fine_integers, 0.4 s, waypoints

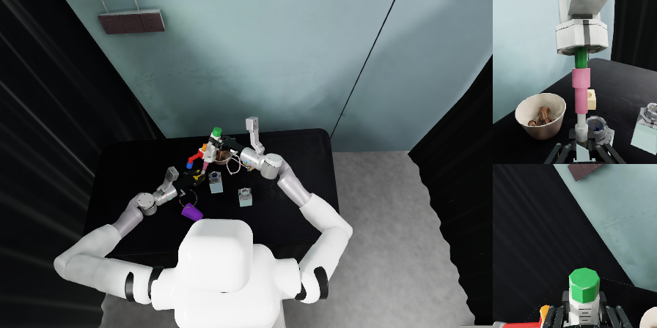R 542 60 357, 58 80 -15, 67 -57 -48, 35. L 482 137 165, 61 -76 -21, -78 -63 0, 16. Camera -96 -48 1296, 49 -1 -87, -1 -100 1
54248,6021,35736,-18411,-4120,-12158,3503,48210,13690,16523,18920,-9043,15248,1551

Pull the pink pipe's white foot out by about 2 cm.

54211,6062,35717,-18413,-4214,-12097,0,48054,13896,15932,18931,-9056,15201,0
